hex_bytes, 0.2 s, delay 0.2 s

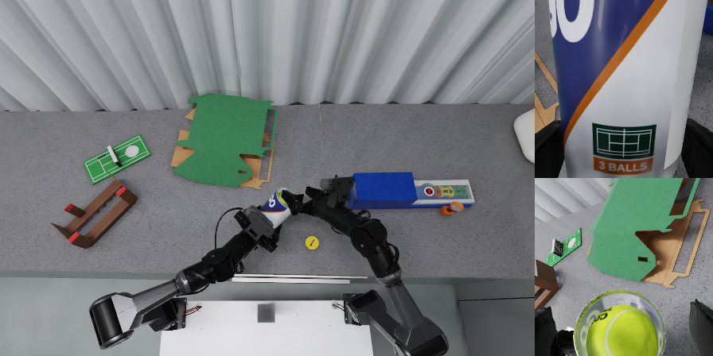R 86 797 285, -63 50 59, 75 58 31, 92. L 6 909 246, 50 56 67, 73 15 -67, 74. Camera 1056, 0 92 38, 100 0 0

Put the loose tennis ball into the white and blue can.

8B493D82472085483514C88C70679D84B80181BABD
